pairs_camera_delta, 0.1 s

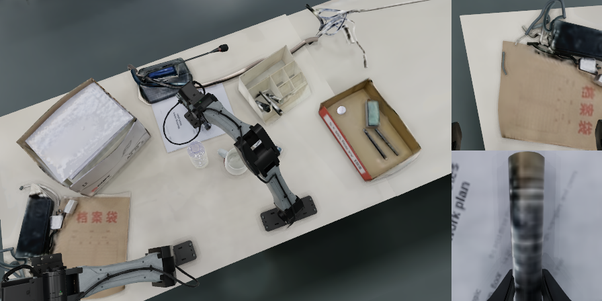R -108 -131 1366, -19 4 98, 73 -66 17, 19. L -466 347 923, -52 28 81, -17 -96 23, 98. Camera 1331, 0 -23 -97

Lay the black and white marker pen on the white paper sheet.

R: position x=+2 y=+7 z=+18 rotation rx=-0.5 ry=+1.7 rz=-0.5 grip=-19 | L: position x=+0 y=+0 z=+0 rotation rx=+0.0 ry=-0.1 rz=+0.0 grip=+1
